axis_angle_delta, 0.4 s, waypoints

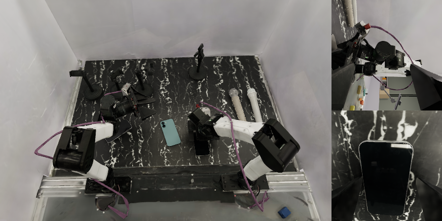R 215 -137 19, 36 1 -93, 4 -100 1, 90. L 292 93 214, 38 -93 0, 2 0 100, 90. Camera -176 27 962, 51 1 -86, -2 -100 -2

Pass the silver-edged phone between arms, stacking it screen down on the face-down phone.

right position: 0.5 0.4 -0.4; rotation: 0.15 -0.83 -0.54 1.0; gripper: 9.1
left position: 0.0 0.0 0.0; gripper: 9.1
